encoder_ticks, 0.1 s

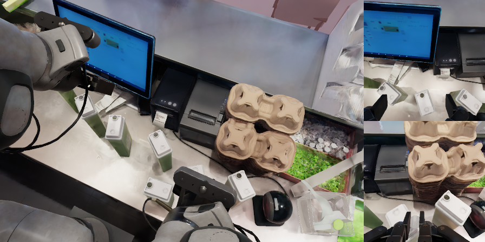R joints 100 -29 -28 -157 -70 119 117, 267 27 265, 70 -3 -72, -2 -100 2, 17. L joints 9 -63 3 -163 -1 127 10, 349 369 395, 46 2 -89, 2 -100 -1, 89. Camera 105 27 906, 41 18 -89, 41 -91 0
3185,1723,1728,261,1255,3398,3384,17,2148,1333,2086,196,2036,3496,2160,89

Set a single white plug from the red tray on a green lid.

3206,1803,1720,299,1260,3451,3416,0,2148,1333,2086,196,2036,3496,2160,89
